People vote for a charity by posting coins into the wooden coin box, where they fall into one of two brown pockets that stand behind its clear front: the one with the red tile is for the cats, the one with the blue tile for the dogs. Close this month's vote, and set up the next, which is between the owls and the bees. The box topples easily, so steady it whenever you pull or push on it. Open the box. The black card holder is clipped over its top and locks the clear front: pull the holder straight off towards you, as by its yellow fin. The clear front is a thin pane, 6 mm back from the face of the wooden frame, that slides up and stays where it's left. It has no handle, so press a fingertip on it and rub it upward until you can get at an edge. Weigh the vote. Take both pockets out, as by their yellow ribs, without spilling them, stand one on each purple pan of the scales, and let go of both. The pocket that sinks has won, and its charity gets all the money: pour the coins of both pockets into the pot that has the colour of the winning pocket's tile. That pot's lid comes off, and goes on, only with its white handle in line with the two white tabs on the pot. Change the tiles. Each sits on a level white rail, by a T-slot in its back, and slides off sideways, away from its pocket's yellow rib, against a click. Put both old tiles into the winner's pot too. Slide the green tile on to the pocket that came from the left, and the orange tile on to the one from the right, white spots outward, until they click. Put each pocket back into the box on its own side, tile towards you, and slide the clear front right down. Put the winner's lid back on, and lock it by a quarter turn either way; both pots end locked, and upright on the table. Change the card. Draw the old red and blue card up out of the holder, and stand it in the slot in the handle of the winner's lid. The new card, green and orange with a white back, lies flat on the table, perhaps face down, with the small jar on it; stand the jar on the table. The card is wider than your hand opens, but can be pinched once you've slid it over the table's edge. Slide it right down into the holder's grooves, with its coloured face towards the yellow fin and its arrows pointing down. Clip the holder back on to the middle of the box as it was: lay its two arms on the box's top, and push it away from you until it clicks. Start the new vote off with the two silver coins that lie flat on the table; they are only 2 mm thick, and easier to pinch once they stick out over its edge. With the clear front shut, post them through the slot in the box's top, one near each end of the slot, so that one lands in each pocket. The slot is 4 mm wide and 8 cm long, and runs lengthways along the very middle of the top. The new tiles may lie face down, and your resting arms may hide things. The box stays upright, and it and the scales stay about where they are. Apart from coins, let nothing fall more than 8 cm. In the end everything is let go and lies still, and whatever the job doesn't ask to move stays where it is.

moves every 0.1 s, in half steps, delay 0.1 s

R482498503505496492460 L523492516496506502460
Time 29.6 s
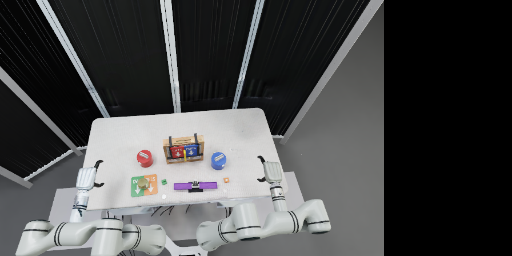C557 R582771366447574541500451587104e604705290 L378762356552570549498443582102e364697277

R465498505509490487460 L548482532494510506460
R451496506511486487460 L559476541492512505460
R470498504509492491468 L538484529494508502472
R469498506509492491487 L536484529494508504489
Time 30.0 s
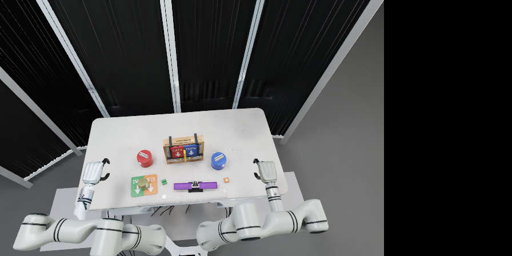C557 R575771366451576543489446584030e604707291 L388759362553574542506448585032e364692282

R463498507509490485500 L548482534492510505500
R453496506511488487500 L561474541494514506500
R468496503507492492500 L538484527496510504500
R468498503507490490500 L538484527494508504500
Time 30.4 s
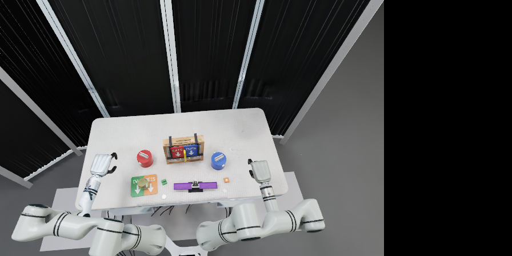C557 R569770367456578544479443579030e603711292 L398755369553578534514452586032e366685288

R461498505509488487500 L547482536492510505500
R453496506511488485500 L561474543492514505500
R470496504509492491500 L538484527494508504500
R468498503509492493500 L538484527496508504500
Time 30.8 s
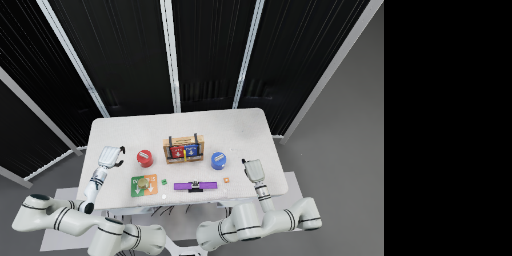C557 R561770368460579546468440573030e602713294 L407752375552581526522457588032e368679294

R461498507509490485500 L548484534494510506500
R453496506511486485500 L563474541492514505500
R468498503507490492500 L540482527494510504500
R468500503507492490500 L540482527496508504500
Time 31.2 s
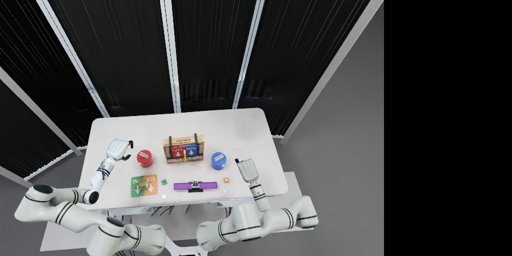C557 R555769369464579549457439567030e601716296 L416748382551584518530463588032e372673300

R461498505509490485500 L548484534492510505500
R452498504511486485500 L563474541492514505500
R468498503507490490500 L538482529496508504500
R468500503507492490500 L540484527496508504500
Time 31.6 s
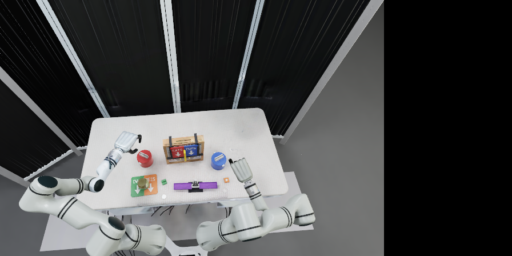C557 R547769370468579552447440559030e599718299 L426745388549586511537468587032e377668305

R461498505509490485500 L550486532492508505500
R451498506509486485500 L563476539494512506500
R468498503507492490500 L540484525496508504500
R468498503509492491500 L543492517496502502500
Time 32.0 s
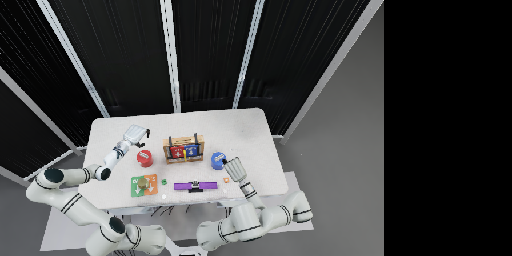C557 R541769371473579555437442552030e598719302 L436742394547588503544473586032e383665311

R458498505511488487500 L557496518492498499500
R451496506511486485500 L573494520492500497500
R453496506511486483500 L571502512494494498500
R451496506511486483500 L572508504494488496500
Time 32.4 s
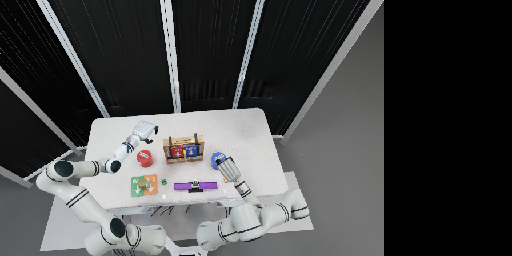C557 R532768372478577560427446542030e596720306 L447742398546589502541477588032e391662317

R451496506511488485500 L578512498492486493500
R470498504505492492500 L548508498496492496500
R470498504505492490500 L549510494496490496500
R461496505509490485500 L557514494496484496500
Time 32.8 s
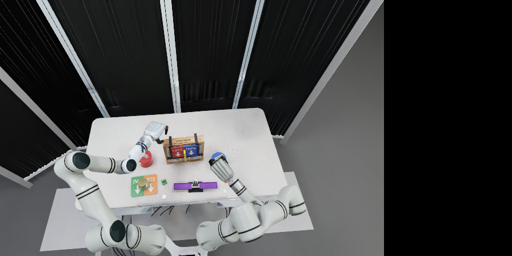C557 R525768373481576563419452534030e595720309 L458743398549587503532479592032e403662325

R453496506511488485500 L579516488496484494500
R468498503507490490500 L551514492496488496500
R468498503507490490500 L553514494496490496500
R463498505509490485500 L560512499498484496500
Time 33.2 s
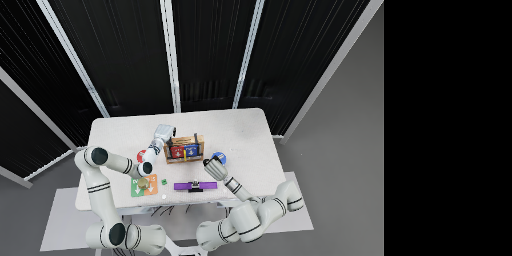C557 R518767374483573566413458525030e593719313 L470746397552585506522480596032e416665331

R455496507511488483500 L579516490496484494500
R468498503507492490500 L551512492496488496500
R459496505509488487500 L520506496
R441496507516484477500
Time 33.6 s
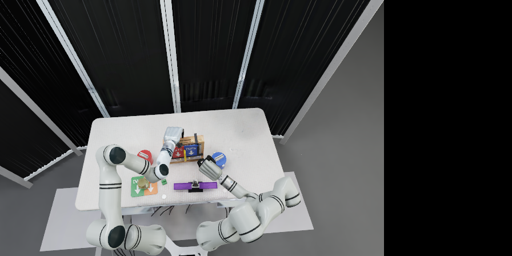C557 R510767375486570570407466516030e590718318 L480748395553584509514481597032e427668334

R429494510518480475500
R429496508516480475500
R435494509516482477500
R445496506512486481500
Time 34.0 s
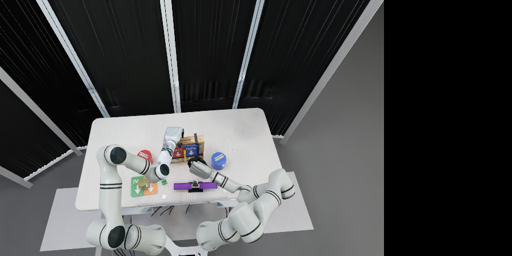C557 R497766377488563577402483499030e586716325 L480748396553584509514481597032e427668334

R455496507509488483500
R474498502505492490500
R482498503504494494500
R480498502507494492500
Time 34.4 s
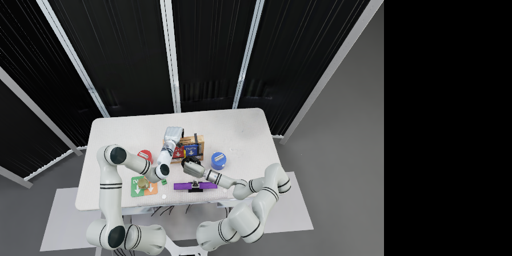C557 R490766378489560579401491493030e583713329 L480748396553584509514481597032e427668334

R478498504507494490500
R480498502505496492500
R484498503504496494500
R484498503502496496500
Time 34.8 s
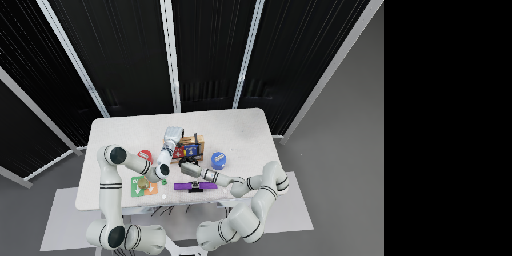C557 R487766379489557581401497489030e581712331 L480748396553584509514481597032e427668334

R484498503502496494500
R486498503504496494500
R492498501
hold
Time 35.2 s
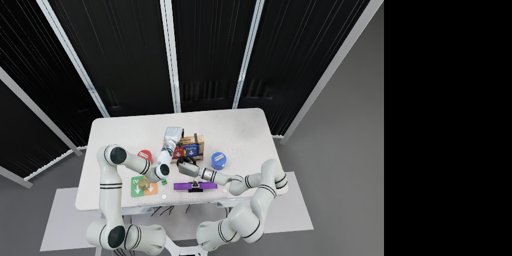C557 R484765379489556582401500487030e579711333 L480748396553584509514481597032e427668335

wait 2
L500512500
L500522498
L498526498
L496516500
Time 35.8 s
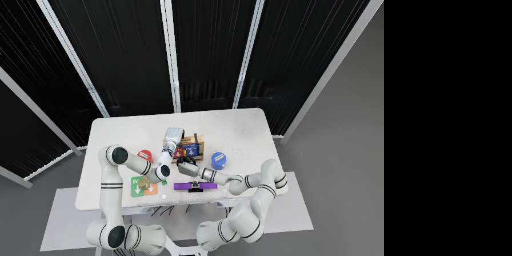C557 R484765379489556582401500487030e579711333 L481751395553584509514481597032e428670335

L498512502
L498514502
L498512500
L494516496
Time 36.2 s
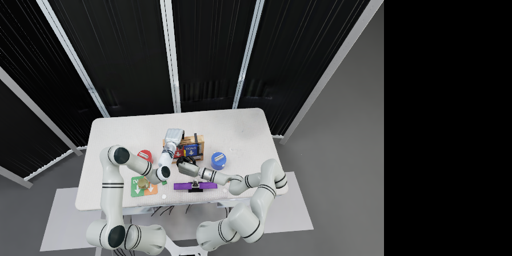C557 R484765379489556582401500487030e579711333 L481752396553584510514480597032e428672336

L492520493
L493522491
L493522489
L493522489
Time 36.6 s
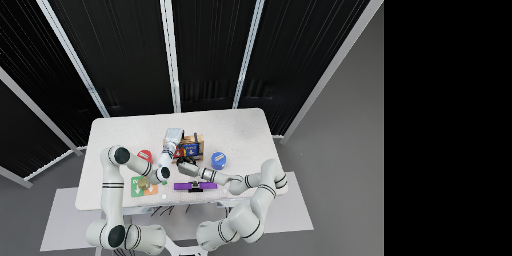C557 R484765379489556582401500487030e579711333 L481752397554583512513478597032e428673336

L493522487494500502500
L493522487494500502500
L493522489494500504500
L493522489494500504500
L493522489494500502500
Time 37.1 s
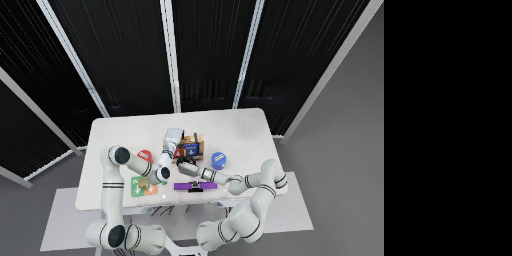C557 R484765379489556582401500487029e579711333 L481752397554583512513478597032e428673336

L493522489494500502500
L493522489494500502500
L493524487494500504500
L495520490494500504500
L495518490494500502500
L495518490494500502500
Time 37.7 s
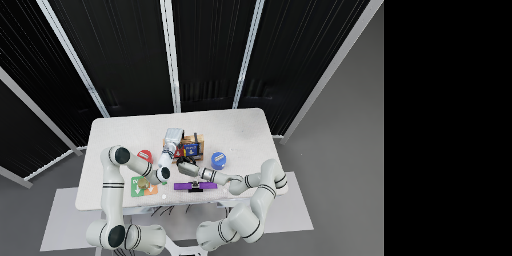C557 R484765379489556582401500487029e579711333 L481752397554583512513478597032e429673336

L495518490494500502500
L495518490494500502500
L495518490494500502500
L495518490494500502500
L495518490494500502500
L495518490494500502500
L495518490494500502500
L495518490494500502500
L495518490494500502500
R497502512 L495518490494500502500
R496502520 L495518490494500502500
R496500522 L495518490494500502500
R497500516 L495518490494500502500
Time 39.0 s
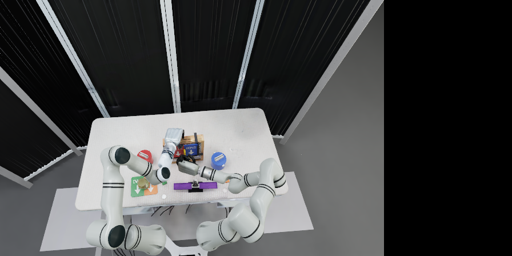C557 R484766382489556582401501487029e578711334 L481752397554583512513478597032e429673336

R497500514 L495518490494500502500
R497500514 L495518490494500502500
R497500514 L495518490494500502500
R497500514 L495518490494500502500
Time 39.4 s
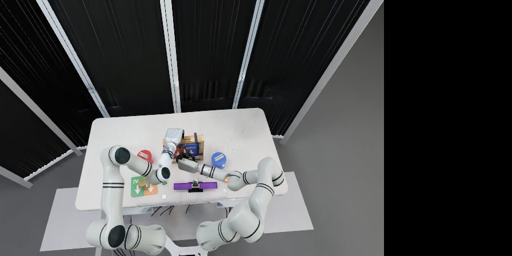C557 R483766385489556582401501487029e576711335 L481752397554583512513478597032e429673336

R497498508 L495518490494500502500
L495518490494500502500
L495518490494500502500
R500498500500500500472 L495518490494500502500
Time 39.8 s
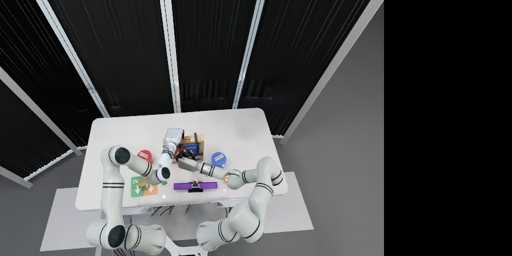C557 R483766386489556582401501487029e576711335 L481752397554583512513478597032e429673336

R500498500500500500472 L495518490494500502500
L495518490494500502500
L495518490494500502500
L495518490494500502500
L495518490494500502500
L495518490494500502500
L495518490494500502500
L495518490494500502500
L495518490494500502500
L495518490494500502500
L495518490494500502500
L495518490494500502500
R500502496 L495518492494500502500
R501504492 L495518492494500502500
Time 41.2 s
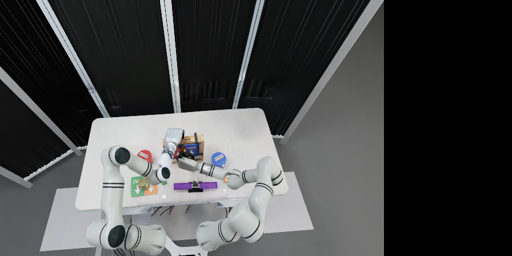C557 R483766386489556582401501487009e576711335 L481752396554583512514478597032e429673336

R499504488 L492518493494500502500
R499506486 L492518495494500502500
R497508484 L490518497494500502500
R495508482 L488516499
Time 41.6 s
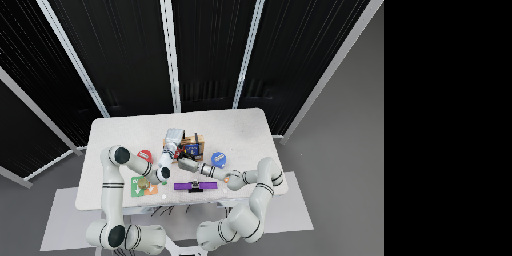C557 R484767386490555583401501488009e576712335 L482752396555583510515479597032e428673336

R494508477 L486516499
R494508475 L486516501
R494506473496496500497 L484516499498496504500
R494506471496494500497 L484516499498496504500
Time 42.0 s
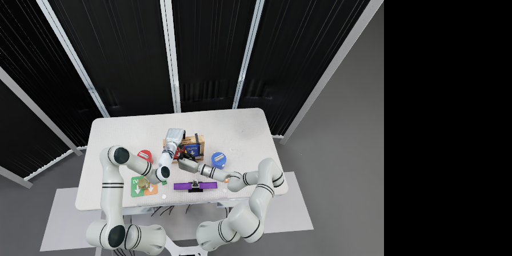C557 R485766385491555583401501489009e577712334 L482753396555583509515479597032e428673336

R492506475496494500497 L484516499
R492504479 L484514499
R489504481 L484512499
R489504483 L484512499
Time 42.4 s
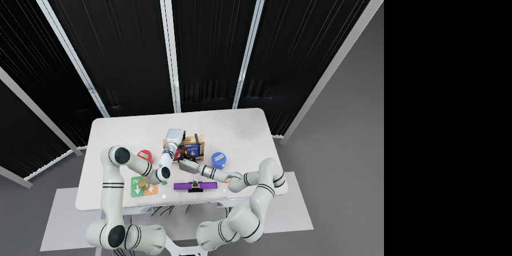C557 R485766384491555583401501488009e578712334 L482753396554583509515479597032e428673336

R489506483 L486512499
R491506483 L486512499
R491504483 L486512499
R491504483 L486512499
R491504485 L486510499
R491504485 L486510501
R489508485 L486510503
R489512485 L485510507
R489512481 L485510507
R490512477 L485510507
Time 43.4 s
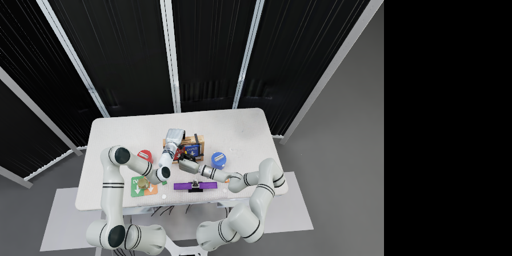C557 R485766384490555583401500488009e578712334 L482753396554584509515479597032e428673336

R490514475 L486510505
R490514473 L486510503
R494512475 L486510497
R505508490 L487510491
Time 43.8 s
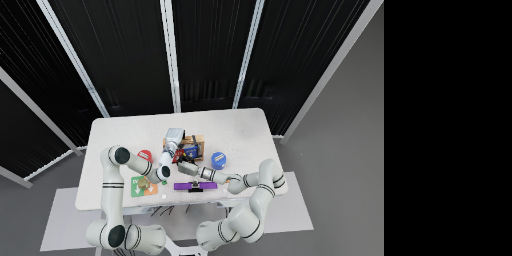C557 R483766380488555583401499486009e578713333 L482753397554584510515479597032e428673336

R504508494 L487510493
R502508498 L488510497
R502508498 L490510497
R502508498 L490510497
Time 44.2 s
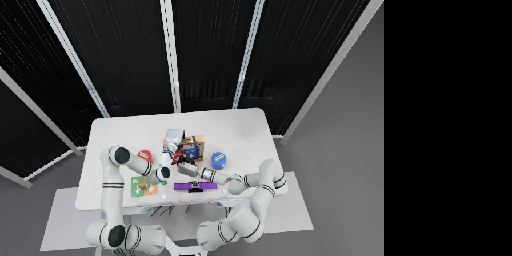C557 R483766379488555582401500486009e578712333 L481753396554584510515479597032e428673337

R502508500 L490510497
R502508500 L490510497
R502508500 L490510497
R502508500 L490510497
R502508500 L490510497
R502508500 L490510497
R502508500 L490510497
R502506500 L490510497
R502506498 L490510497
R502506498 L490510497
R502506498 L490510497
R502506498 L490510497
R502506498 L490510497
R504500478 L490510495
R507496462 L490510493
R507496464 L490510493
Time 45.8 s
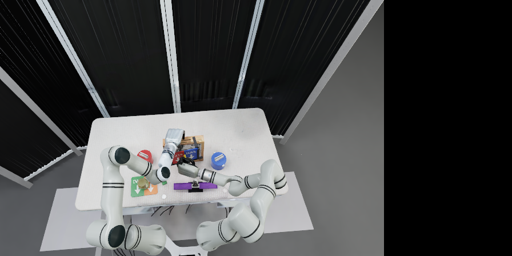C557 R484766376489556582401501486009e580712332 L481753396554584510515479597031e428673337

R504496472 L492510493
R502496476 L492510495
R502496476 L492510495
R502496480 L492510495
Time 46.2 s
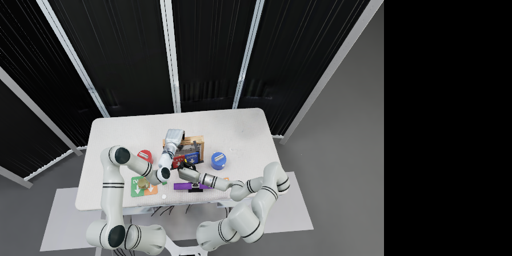C557 R485766371489556582401501486009e582713330 L481753396554584510514479597031e428674337

R501494484 L492510497
R499494486 L492510497
R499492486 L492510495
R499488486 L492510495
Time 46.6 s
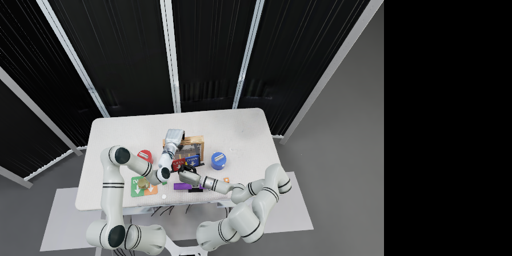C557 R486767368490557582401502486009e584714328 L481753396554584510514479597031e428674337

R499488492 L492510495
R498490498 L492510495
R498490502 L492510495
R498488502 L492510495
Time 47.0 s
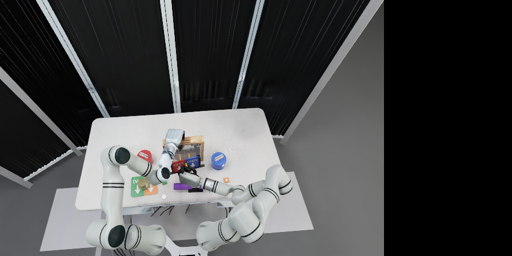C557 R486767366489557581401502486009e585714326 L481753396554584510514479597031e428673336

R498488502 L492510495
R496488502 L492510495
R496488502 L492510497
R498488502 L492510495
R496488502 L492510495
R496488502 L492510495
R498488502 L492510495
R496488502 L492510495
R496488502 L492510495
R498488502 L492510495
R498488502 L492510495
R496488502 L492510495
R496488502 L492510495
R498488502 L492510495
R498488502 L492510495
R496488502 L492510495
R496488502 L492510495
R498488502 L492510495
R498488502 L492510495
R496488502 L492510495
R496488502 L492510495
R498488502 L492510495
R523484488497504510497 L494498498
R548482472491508517497 L494486498
R561480467488510519497 L498476500
R536482481495506514497 L506478500
R537482485493506513497 L506474502500506496500
